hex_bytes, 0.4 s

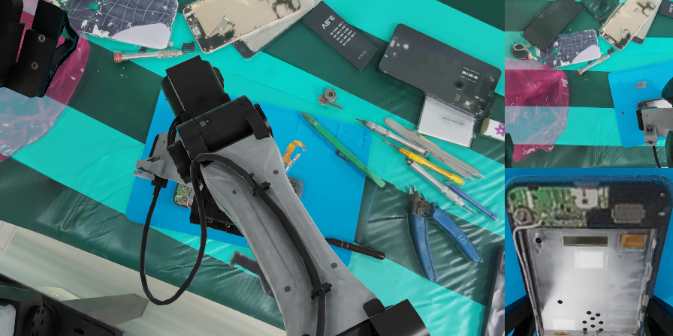R -16 732 117, 1 100 -2, 26 2 97, 73. L -191 448 215, 20 88 42, 91 -2 -40, 98. Camera 750, 1 98 19, 100 -1 0

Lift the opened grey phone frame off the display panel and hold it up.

7EF7F875C81A7FF7FE4B1800800800800800800000
